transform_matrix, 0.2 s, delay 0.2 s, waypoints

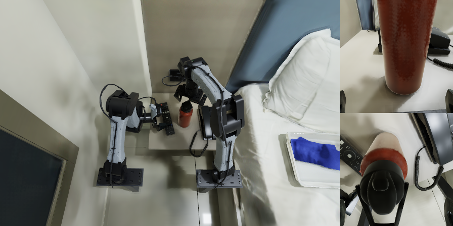R 335 -92 233, -6 -3 -100, -41 -91 5, 98. L 335 18 81, 19 -97 -18, -98 -19 -1, 98. Camera -143 8 1012, 47 0 -88, 2 -100 1
right matrix: 0.912 -0.405 -0.059 0.335 -0.407 -0.913 -0.031 -0.092 -0.041 0.052 -0.998 0.233; gripper: 0.098
left matrix: 0.024 -0.981 0.190 0.335 -0.178 -0.191 -0.965 0.018 0.984 -0.011 -0.180 0.081; gripper: 0.098

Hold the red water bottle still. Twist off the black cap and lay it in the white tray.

right matrix: 0.904 -0.427 -0.027 0.344 -0.427 -0.904 -0.011 -0.082 -0.020 0.021 -1.000 0.237
left matrix: 0.045 -0.989 0.139 0.334 -0.145 -0.144 -0.979 0.008 0.988 0.024 -0.149 0.078
